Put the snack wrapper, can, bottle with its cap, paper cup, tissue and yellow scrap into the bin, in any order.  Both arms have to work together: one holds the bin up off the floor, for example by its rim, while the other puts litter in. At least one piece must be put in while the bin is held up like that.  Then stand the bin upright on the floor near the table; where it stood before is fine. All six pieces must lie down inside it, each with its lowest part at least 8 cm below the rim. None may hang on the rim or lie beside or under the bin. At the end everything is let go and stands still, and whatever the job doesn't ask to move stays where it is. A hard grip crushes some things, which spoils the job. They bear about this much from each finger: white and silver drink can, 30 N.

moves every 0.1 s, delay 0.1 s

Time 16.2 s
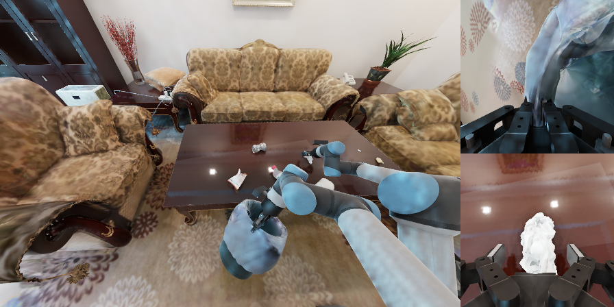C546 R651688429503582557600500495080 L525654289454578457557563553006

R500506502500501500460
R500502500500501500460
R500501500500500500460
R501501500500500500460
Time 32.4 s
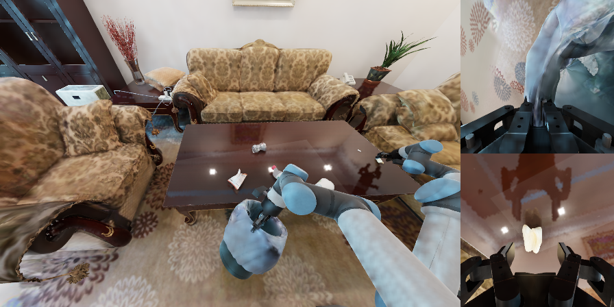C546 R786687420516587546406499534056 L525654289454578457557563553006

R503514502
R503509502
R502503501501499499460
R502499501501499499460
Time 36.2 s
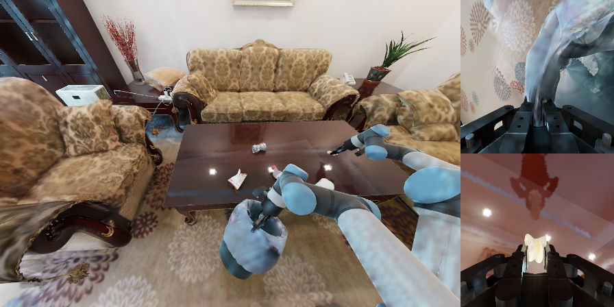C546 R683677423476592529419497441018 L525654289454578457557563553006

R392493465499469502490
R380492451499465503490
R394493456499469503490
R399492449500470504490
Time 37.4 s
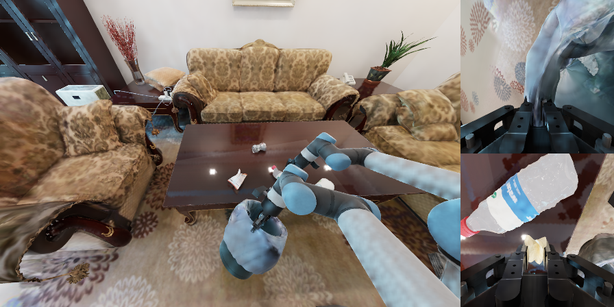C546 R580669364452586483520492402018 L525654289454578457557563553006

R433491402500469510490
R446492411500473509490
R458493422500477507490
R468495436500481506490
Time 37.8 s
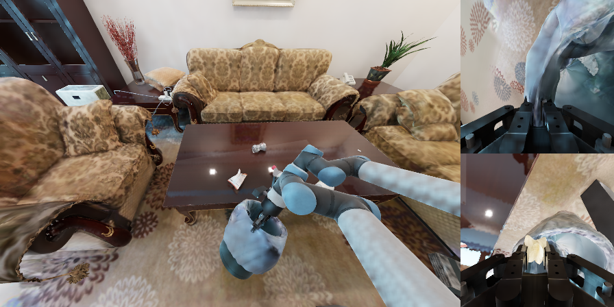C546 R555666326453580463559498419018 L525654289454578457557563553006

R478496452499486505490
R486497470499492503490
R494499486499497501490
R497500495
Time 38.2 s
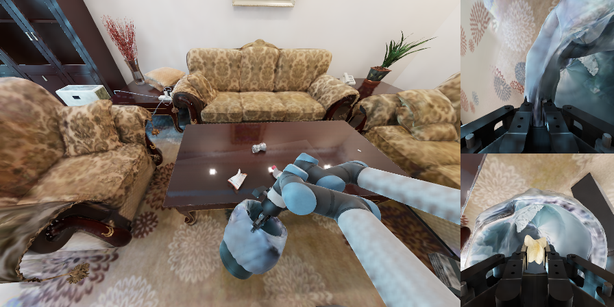C546 R550665314454578457568500427018 L525654289454578457557563553006

R499500498
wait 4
R496505497
R494510495
R492514493
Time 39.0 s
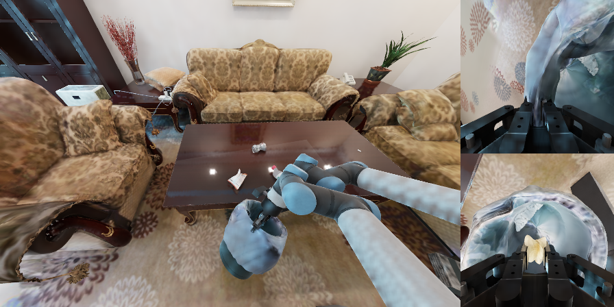C546 R549665313454578457569500427018 L525654289454578457557563553006

R492514492
R492514492
R492515492
R494512495
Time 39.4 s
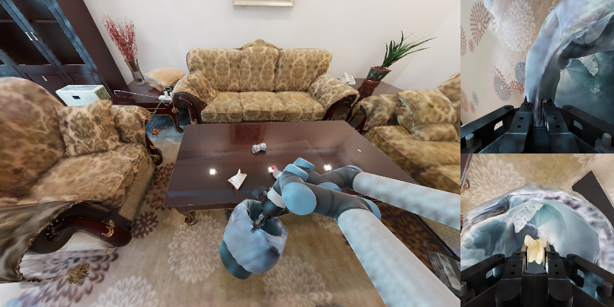C546 R546670310454578457569500427018 L525654289454578457557563553006

R494512494
R493512494
R492515492501500500490
R494512495
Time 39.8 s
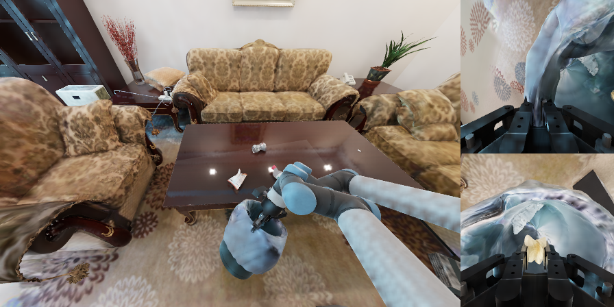C546 R543674308454578457569500427018 L525654289454578457557563553006

R494512494
R493513494
R492516492
R494513494
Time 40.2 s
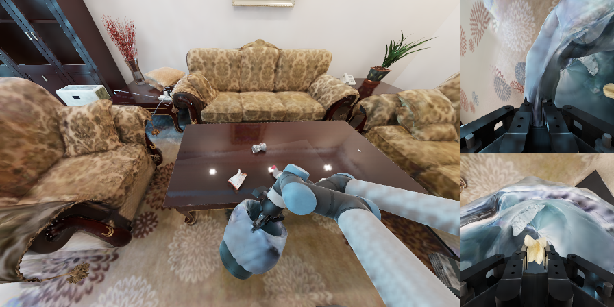C546 R541677306454578458569501427018 L525654289454578457557563553006

R494512494
R493513494
R492515492
R494512494
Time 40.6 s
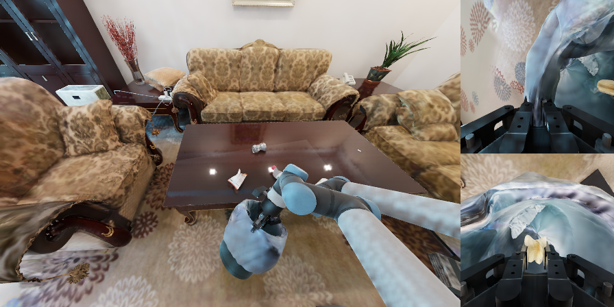C546 R539682304454578458569501427018 L525654289454578457557563553006

R494512494
R494513494
R492516492
R494512494
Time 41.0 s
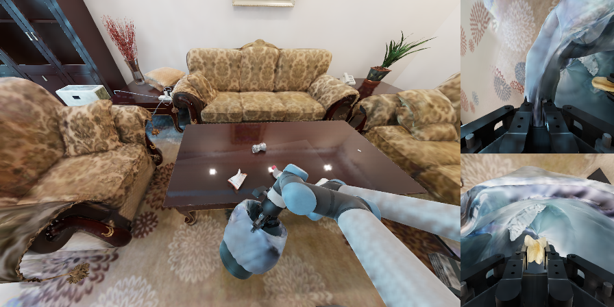C546 R537685302454578458569501427018 L525654289454578457557563553006

R494512494
R494513494
R493515492
R495510495499500500525
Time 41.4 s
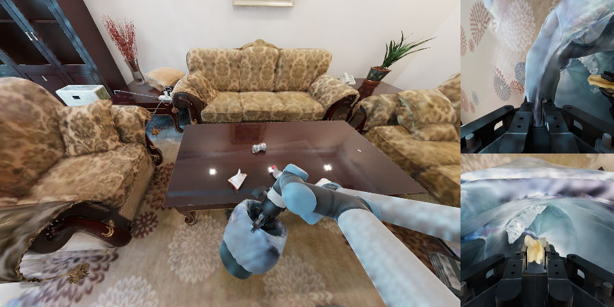C546 R535689300454578458569501427018 L525654289454578457557563553006

R498505497499500500525
R500502500499500500525
R501501500500500500515
R506493505500500500509
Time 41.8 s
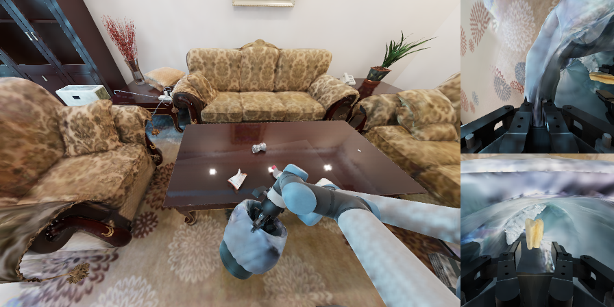C546 R534690299454578457569500427041 L525654289454578457557563553006

R510484510500500500508
R519469519500500500520
R524460524500500500514
R528454528500500500528
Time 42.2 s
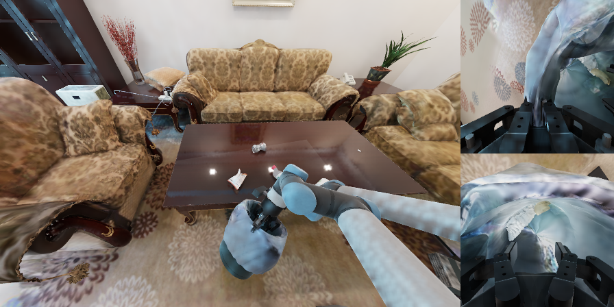C546 R539681303454577456569500427062 L525654289454578457557563553006

R528454528501500500516
R523462524501500500519
R518470519501500500507
R509485511500500500506
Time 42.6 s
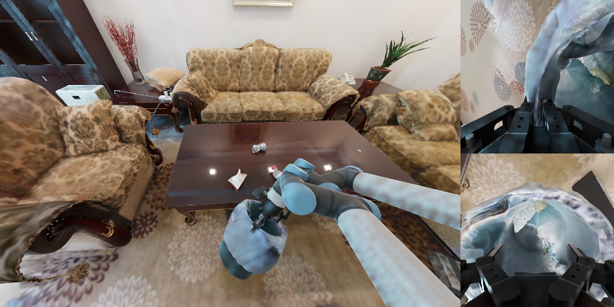C546 R548667311454578456569500428084 L525654289454578457557563553006

R505493506
R502499502
R501500502
R501500502
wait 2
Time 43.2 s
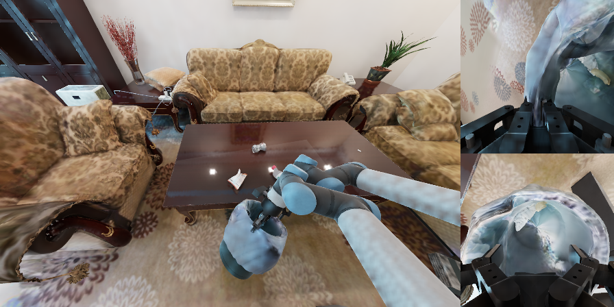C546 R549665313454578457569500428084 L525654289454578457557563553006

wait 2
R509502508502501498500
R533509527506504494500
R568516553510508488500
R603521574514513482500
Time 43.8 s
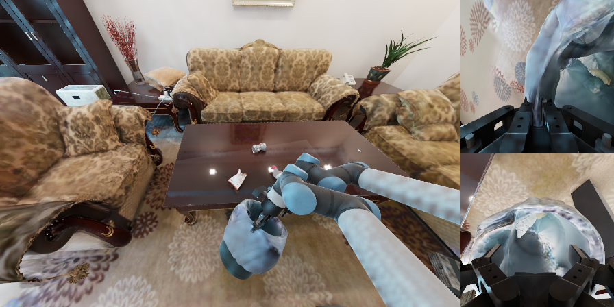C546 R559668321458583464566500425084 L525654289454578457557563553006

R632521583516517477500
R591513553511512484500
R600509548511513483500
R614505545511515480500
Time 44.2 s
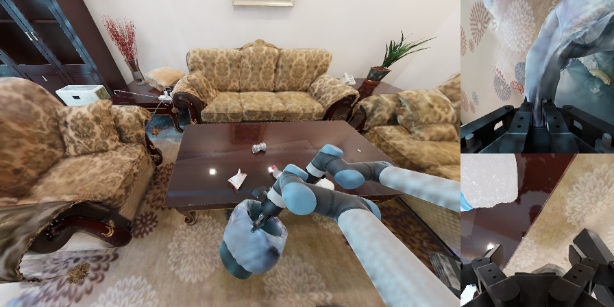C546 R595674344473595483553500415084 L525654289454578457557563553006

R601504539509514483500
R590500526507512485500
R579498518506511487500
R581497517506511486500
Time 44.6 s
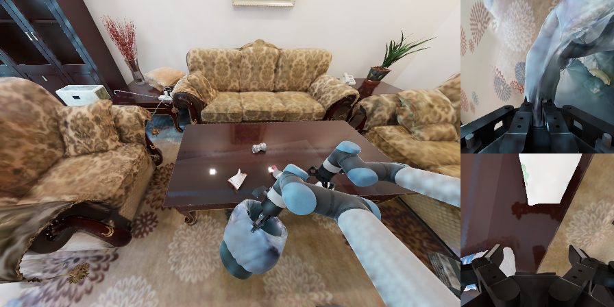C546 R635675357494600497537500407084 L525654289454578457557563553006

R536498506503506493500
R509499501
hold
hold
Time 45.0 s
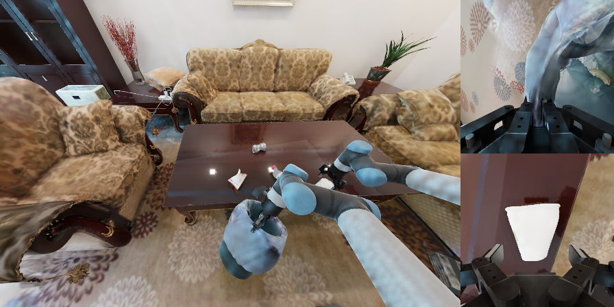C546 R644675359500600500532500405084 L525654289454578457557563553006

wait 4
R500505501500499500500
R500511502500498500500
R500513502
R500515502
R501516501499499501500
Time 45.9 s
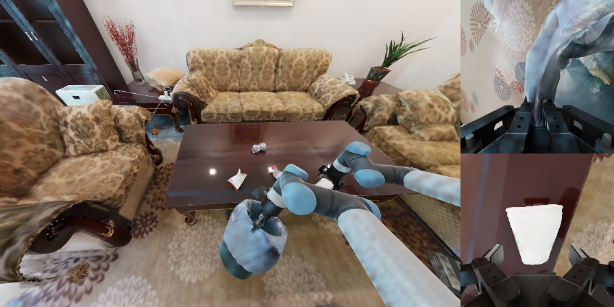C546 R644677360500600501533501406084 L525654289454578457557563553006

R501517501
R500517500
R500518500
R500518499
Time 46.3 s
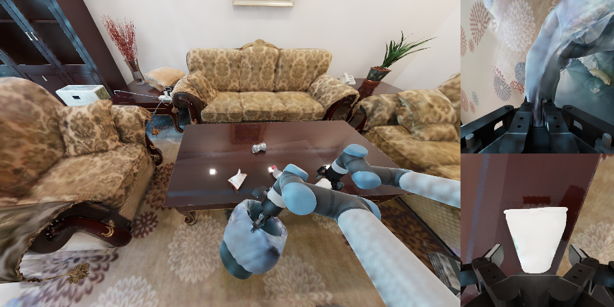C546 R644683360500600500534500406084 L525654289454578457557563553006

R500518499
R500518499
R500516500
R500510499499499500460
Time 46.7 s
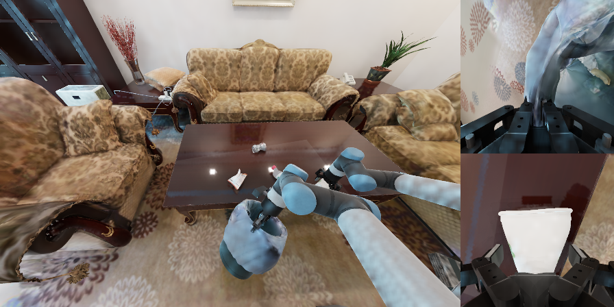C546 R644688360500600500534500406084 L525654289454578457557563553006

R500505499499499500460
R499503499499499500460
R499503500500500500460
R499503500500500500460
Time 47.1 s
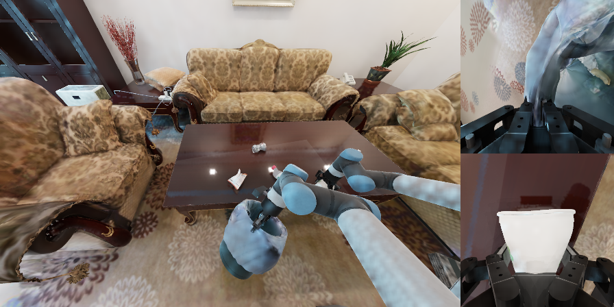C546 R644689360500600500535500406063 L525654289454578457557563553006

R500502500500500500460
R500502499499500500460
R500502499
R500502499
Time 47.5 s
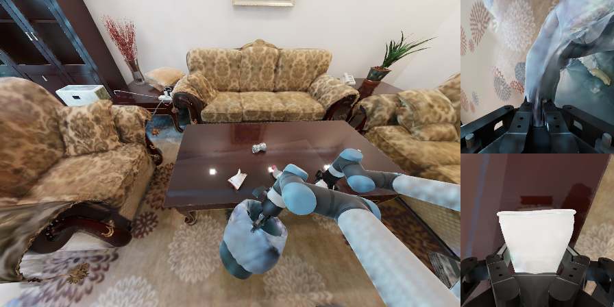C546 R644689360500600500534500406063 L525654289454578457557563553006

R500502499
R500502499
R499489499
R499477499
R488460494497498504490
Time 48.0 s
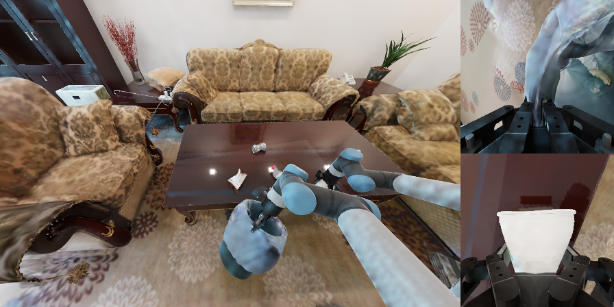C546 R644687360500600500534500406063 L525654289454578457557563553006

R477453489495496508490
R462452482492493513490
R455457478491492516490
R451461477490491517490
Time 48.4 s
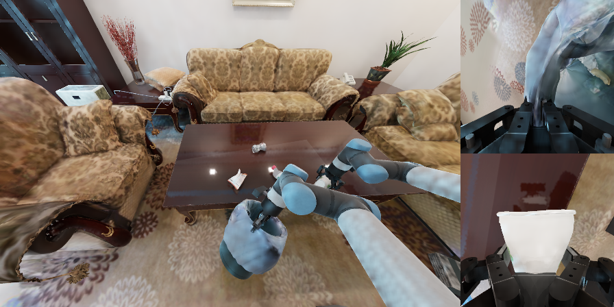C546 R633670354486599490541496409063 L525654289454578457557563553006

R451461477491492517490
R460468482492493514490
R468474485494495511490
R483486494497497506490
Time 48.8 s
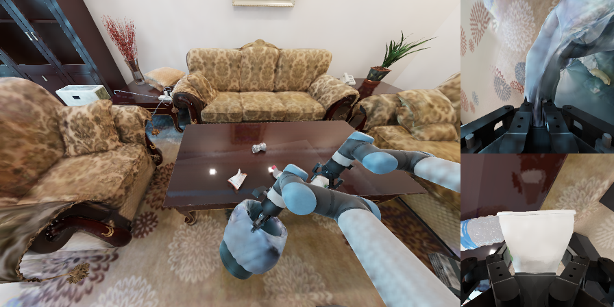C546 R620660347471593478549495413063 L525654289454578457557563553006

R492493497
R499498501
hold
hold
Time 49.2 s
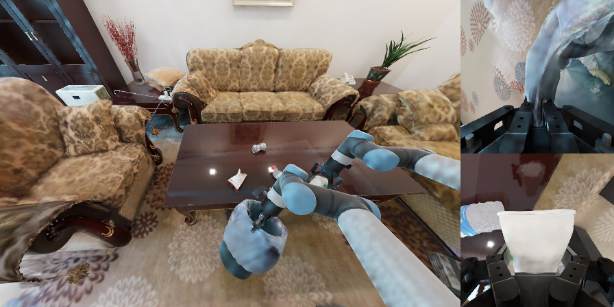C546 R617657346468592476550495414062 L525654289454578457557563553006

hold
R482501495499498503490
R438505480495494511490
R383509457490489521490
R348510433485486528490
R396506450489490519490
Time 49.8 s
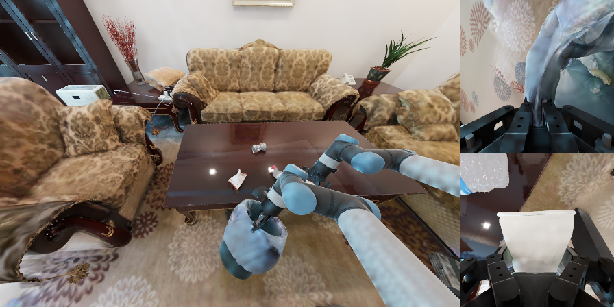C546 R590659337456583466558498419063 L525654289454578457557563553006

R405503444487491517490
R414501444487493515490
R413501441487493515490
R460500471494497507490
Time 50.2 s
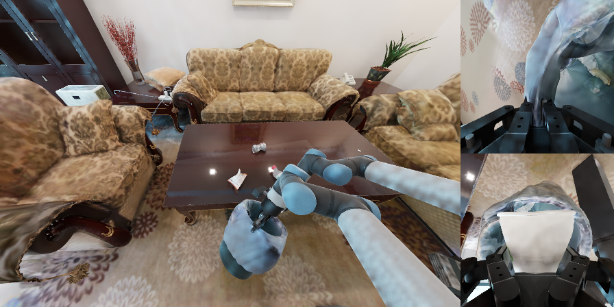C546 R549659313442562447568500427063 L525654289454578457557563553006

R491501491
R500502498
R500502499
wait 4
R498506497
R495510494
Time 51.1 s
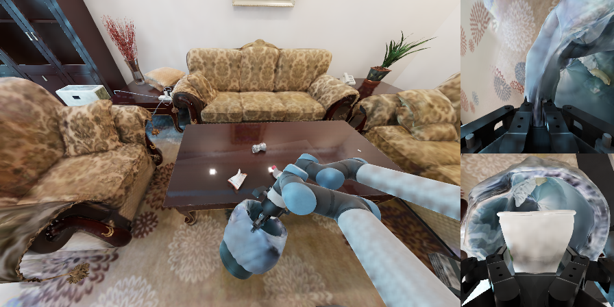C546 R547660311442560445569500427063 L525654289454578457557563553006

R493514492
R494509495
R495510495
R494510494
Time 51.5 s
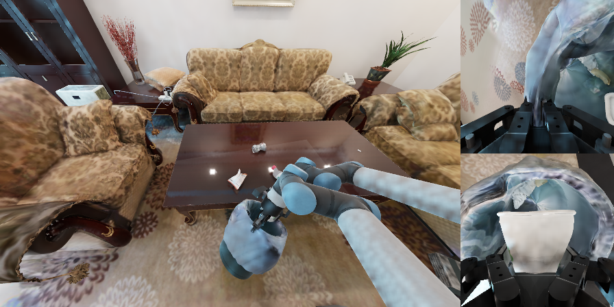C546 R545664309442560445569500427063 L525654289454578457557563553006

R492513492
R493510494499500500490
R493511494
R493512494
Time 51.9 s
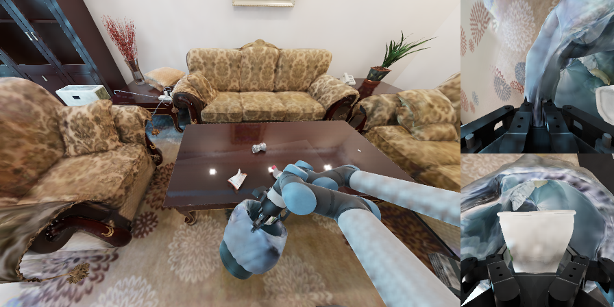C546 R543668307442560445569499427063 L525654289454578457557563553006

R492513493
R493510494
R493510494
R493511494
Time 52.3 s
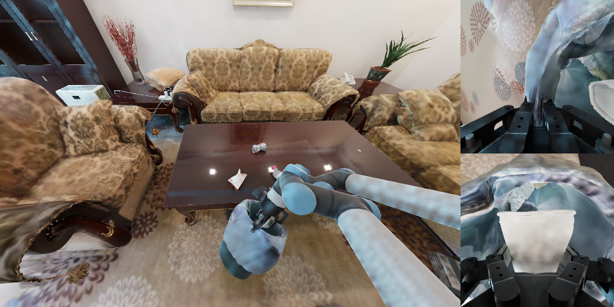C546 R540672304442560445569499427063 L525654289454578457557563553006

R492514493
R493511494
R493511494
R493511493
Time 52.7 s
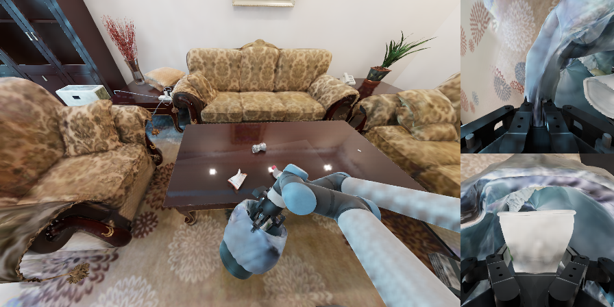C546 R538676302442560445569499427063 L525654289454578457557563553006

R492513492
R493511494
R493511494
R493511494
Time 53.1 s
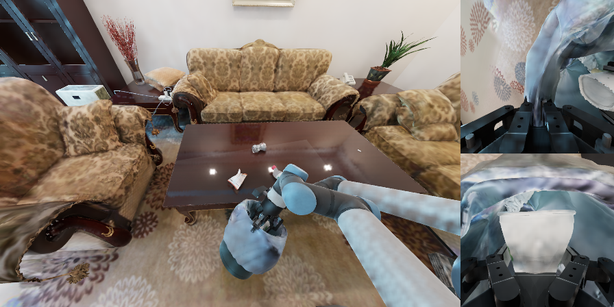C546 R536680300442560445569499427063 L525654289454578457557563553006

R492513492
R494508495
R497504497500501500522
R499500500500501500522
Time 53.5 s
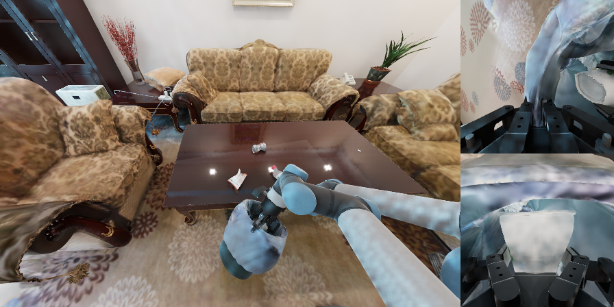C546 R534683298442560445569499427063 L525654289454578457557563553006

R500499500500500500522
R500498501500500501515
R506489506
R511480512
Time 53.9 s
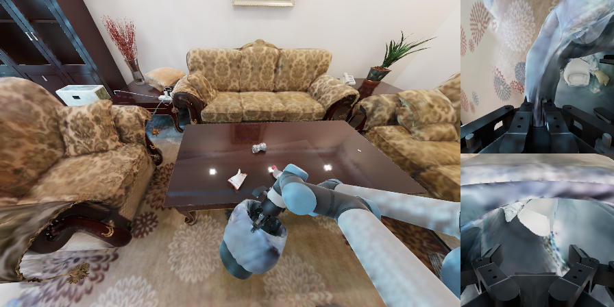C546 R534683298442559445568499427084 L525654289454578457557563553006

R521463521
R526454526
R531447530
R531447530
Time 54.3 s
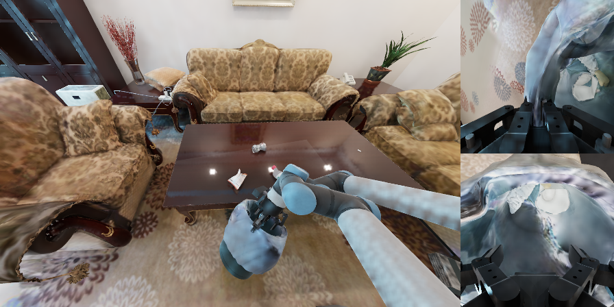C546 R542668306442559444568499427084 L525654289454578457557563553006

R536449526503500498500
R540450521505500495500
R548454512508500492500
R552457507510500490500
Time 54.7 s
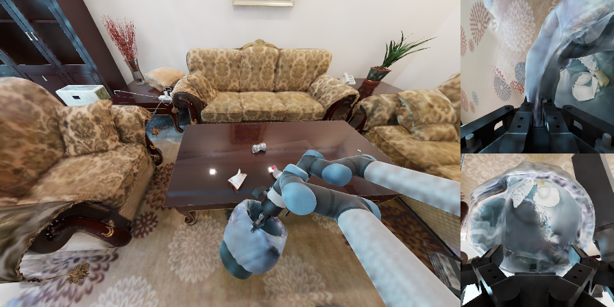C546 R556651314445565447568499427084 L525654289454578457557563553006

R556460502512500488500
R556461501512500488500
R556461500512500488500
R556462500512500488500
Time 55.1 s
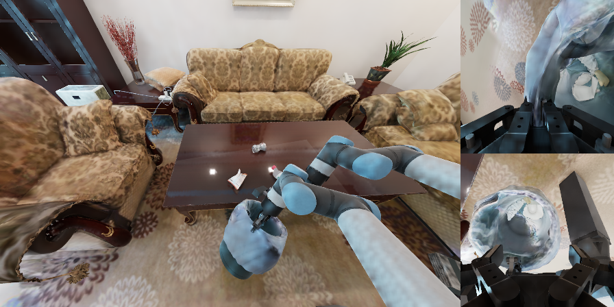C546 R576637314455579458568500427084 L525654289454578457557563553006

R557462500512500487500
R557462500512500487500
R556461500512500488500
R556461500512500488500
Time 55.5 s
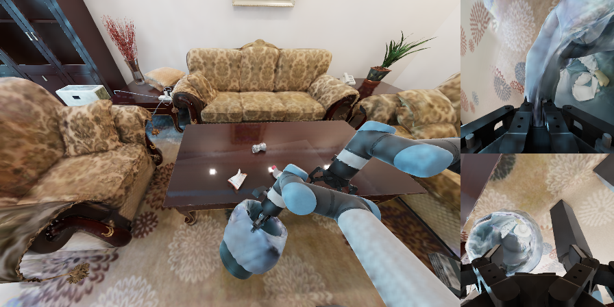C546 R596624314469590471568500427084 L525654289454578457557563553006

R556461500511500488500
R555462500511500488500
R545468500510500490500
R536474499508500492500
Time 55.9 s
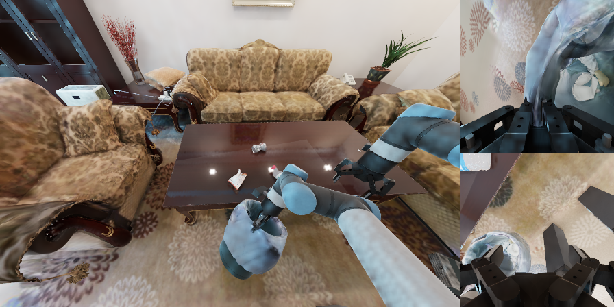C546 R615611314483597483568500427084 L525654289454578457557563553006

R519486500504500496500
R509493500
R502498500
R502498500
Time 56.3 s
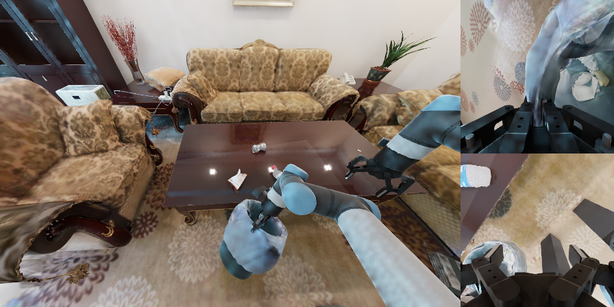C546 R619608314486598487568500427084 L525654289454578457557563553006

R502498500
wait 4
L500504500
L500515500500502497494
L498530499499504493494
L497545496498506489494
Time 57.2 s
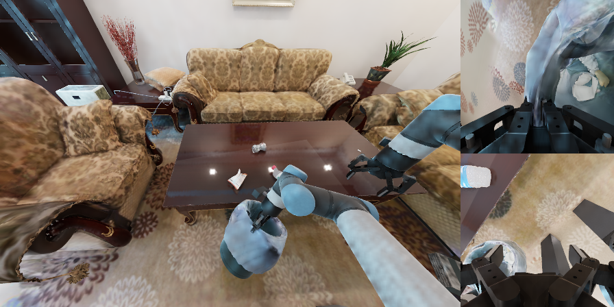C546 R619608314486598487568500427084 L525657289455579457559562552006

L495555493498508487494
L494561490499509485494
L492562486500511484494
L492559483500511484494
